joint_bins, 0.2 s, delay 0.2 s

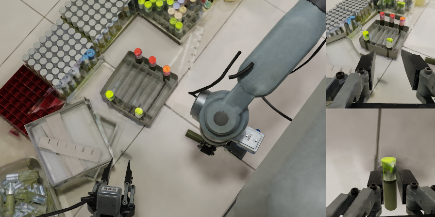R joints -36 64 -66 92 -70 13 -66, 166 -42 13, 0 0 -100, -15 99 0, 17. L joints 76 -25 17 -98 -30 -21 12, 282 145 190, 46 -76 -46, -85 -52 0, 34. Camera 131 192 1108, 16 -21 -96, -79 -62 0

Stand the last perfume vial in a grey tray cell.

130 125 129 138 131 128 120 0 128 128 128 128 128 128 128 84
